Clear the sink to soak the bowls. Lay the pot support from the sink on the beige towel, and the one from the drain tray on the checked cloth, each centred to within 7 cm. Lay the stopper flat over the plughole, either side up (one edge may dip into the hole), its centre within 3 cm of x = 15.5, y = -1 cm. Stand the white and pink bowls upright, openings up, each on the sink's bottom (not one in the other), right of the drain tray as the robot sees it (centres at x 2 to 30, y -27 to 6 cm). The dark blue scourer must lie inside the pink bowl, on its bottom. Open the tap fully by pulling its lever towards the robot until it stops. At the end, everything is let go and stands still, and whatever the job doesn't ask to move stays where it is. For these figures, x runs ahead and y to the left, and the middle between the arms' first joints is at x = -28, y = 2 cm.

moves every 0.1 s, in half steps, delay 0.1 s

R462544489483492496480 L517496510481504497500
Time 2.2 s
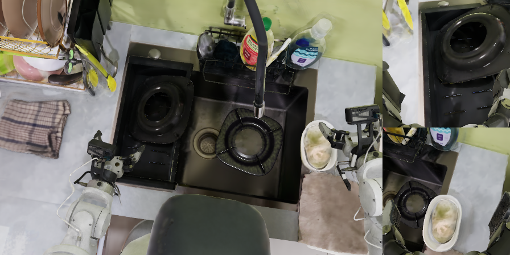C577 R605741308492552585599498511121e619742192 L453767304532527591595499467120e419747172

R422588478467484492479 L535492521465508495500
R403606473462480489466 L543470532467510492500
R403606473462480489477 L543472534465510493500
R403606473462480489467e512480561 L543472536465510493494
R408604476462482489478e500494573 L544470538467510492494
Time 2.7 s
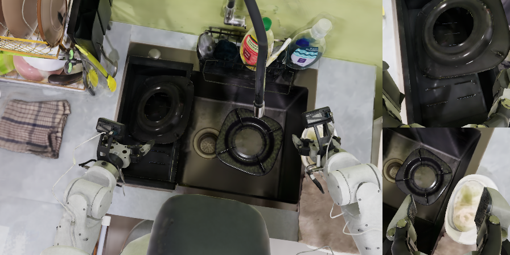C577 R586763302486575565597496525078e621739199 L462768309540554574592481464119e420757190

R420610477462484487472 L546478538465508493494
R423614482462484489482 L548484540465508493500
R440626486462488491482 L554496541465510493500e490494647
R454634490462492489490e461518568 L556508543463510493500e461470643
R475640491464496487494e465510565 L550522542465510497500
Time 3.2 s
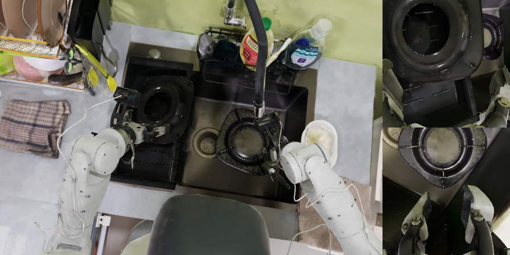C577 R569793297489594534593497538040e614745216 L475767317550573547586462467113e422762225

R492638497468498484500 L548526542467508498500
R500640498468500486500 L552528539465508497500e488450607
R499642496466500487500 L550528540465508497500e502448601
R500584498481500491500e462504544 L524516529482504500500
R498524500494500497500e493492521 L504504514
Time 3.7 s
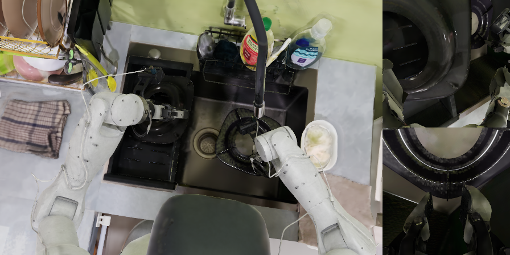C577 R566826295500600505592498540037e601750230 L488774326556581519582449474113e418752251

R503498506
hold
hold
hold
R500514500500502500495 L509512505
R500530500500502500495 L517528508500498502500
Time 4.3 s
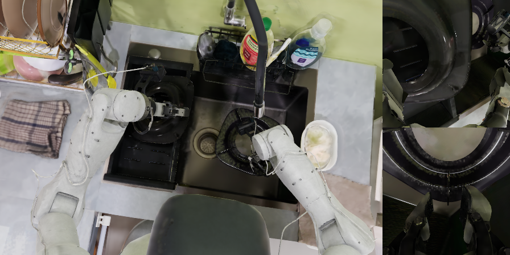C577 R566827296501600504592498540036e600749233 L488775327555581518583449475113e418751253

R500538498500502500492 L523536507e495490511
R499540496500502500495e497496508 L523536505501500504500e490486516
R499538496500502500493e497494510 L515538508501500506500
R506536499500502498495 L521536505499500504500
R502522502500502500475 L514520502498500502460e501494510
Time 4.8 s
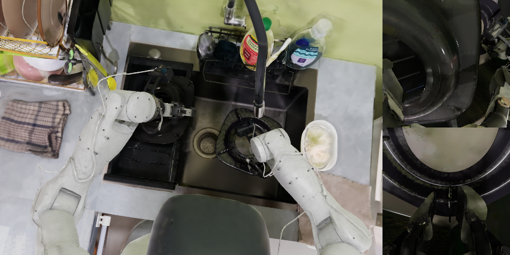C577 R566836296501600504593498538025e599750234 L493784329553583519584452476113e419750255

R500508498500500500477 L508504501500500500460e493492507
R500500498500500500489 L498500502502500502460
L500500500500500500460
L500500498500500500460
L500500498500500500460
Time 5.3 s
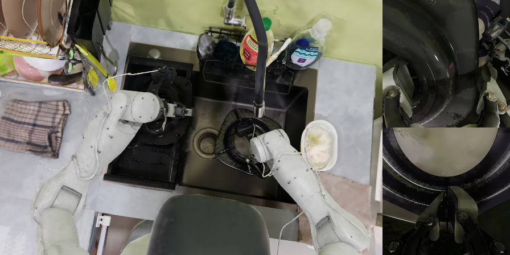C577 R566838296501600504593498537003e598750234 L495785330552583520584452475084e419749256

L500500500500500500460
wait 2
R500486500 L500486500
R500470500 L500470500
R499460506 L501458504
R499458510 L503454506e475468526
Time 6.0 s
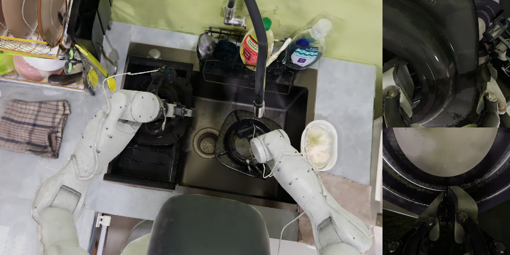C577 R566835294501600503593498538003e600749233 L495783329552583518585453476084e418748257

R499474510e516480512 L501470506e477472521
R499488508e510484511 L495486509
R503494508 L501494504
R501496506 L503494504
R501496506 L503494504
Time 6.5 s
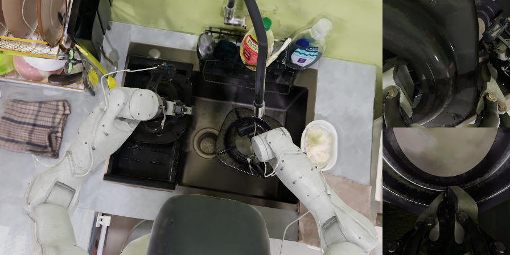C577 R566831295501600504593498537003e602747234 L495778329552583519585452476084e415745259

R501496506 L501494504
R499498506 L501496504
R499498504 L500496502
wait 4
R500464500 L499470490
R500430498500498500498 L499438480
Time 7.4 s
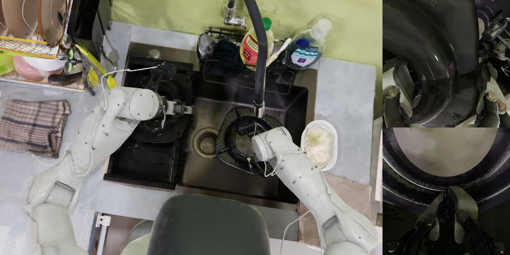C577 R566830295501600504593498537003e603746234 L495777329552583519585452476084e414744259

R493402491507486505498 L483424448512504500490
R487394478513478506498e562448481 L464426418522508501490e406466465
R485388466515474508498e567438475 L442444399525508505490e385458439
R489386463515470508498 L423456398525504509490
R493378465515476508498 L398482421516490510490
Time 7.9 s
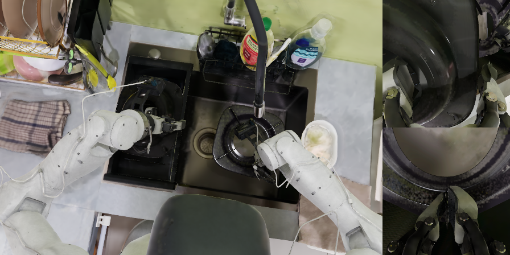C577 R564805290495599512586499551003e615735230 L486759313552580530584458467084e397737252

R500372468517484510498 L378504450508478511490
R507366475518490512498e553426458 L364526482500470514490
R513364476516494510498e549420457 L363538499494468515490
R525364478517498508498 L362542509492474517490
R530368472517498510498 L360542513491480519490
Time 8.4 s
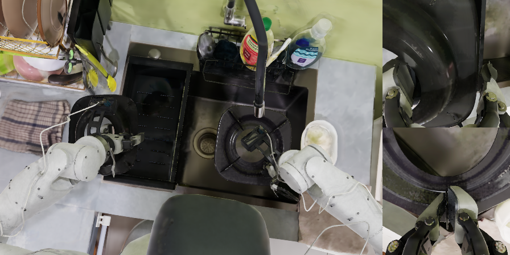C577 R564773283483596523579500561003e627719218 L455761305535583543594469483084e378725230

R563394457513498506498 L359538517489490522490
R589418445510500503498 L359536519487496522490
R610448436506504499498 L360534523485500524490
R618464433 L360532523485502524490
R623474428 L378538521489502520490
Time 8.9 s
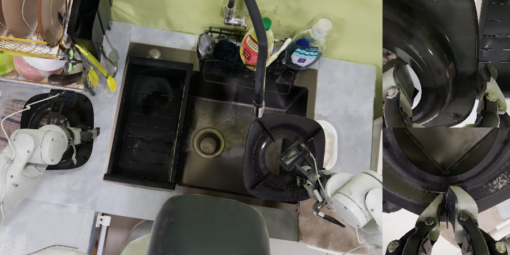C577 R583752269477592531578498563003e632699189 L421768311517592536598487489084e373715222

R623474428 L395546516490502517490e491460507
R623482428498506500498 L436554507493500509490e493466509
R619488429498506500498e435442408 L464554499495500505490
R597524428500506500498e442460429 L483556490
R581560426498506498498 L483550496
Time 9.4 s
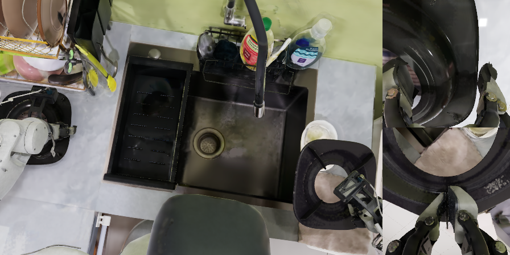C577 R612748251478593531577497563003e620683159 L403779314508595531599495488084e372709223

R552582436492504499498 L490530499
R540586450489504495498 L496510499
R525588460487502494498
R522586467487502494498 L498504498
R511574476485502492498 L497504496
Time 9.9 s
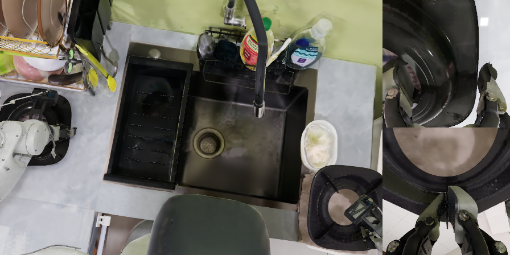C577 R625768238485596524578497562003e616683154 L402784315508595531599496488084e372710223

R506564483484502490498e525498535 L497504496
R502560488483498490498e530498542 L500504498
R500560486483498490498 L500504498
R501536490489500495498
R497512492
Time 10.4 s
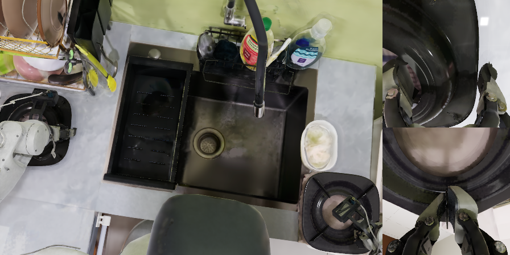C577 R627782235494599512578497562003e622685161 L401784314508595531599496488084e372710223

R501502496
hold
hold
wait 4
R500500500500500500538 L500500500500500500523
R500500500500500500538 L500500500500500500523
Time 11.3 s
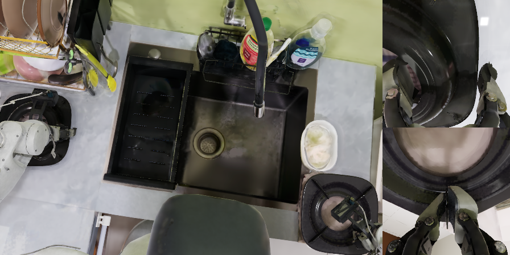C577 R626783235494599511578498562008e622685162 L401784314508595531599496488085e372710223

R500500500500500498529 L500500500500500500520
R500500500500500498509
hold
hold
hold
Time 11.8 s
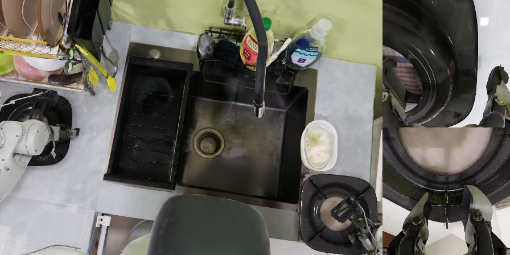C577 R626783235494599511578498562040e622685162 L401784314508595531599496488106e372710223

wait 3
R503458495 L504458487502500500500
R505416493500500502500 L507416477504502499500
R497412521518500512500 L557418500526512496487
R482426543531498522500 L603440526543518492487
R471448554536498529500 L632456532547524489479
R466462563541498533500e490516483 L634460538549526491486
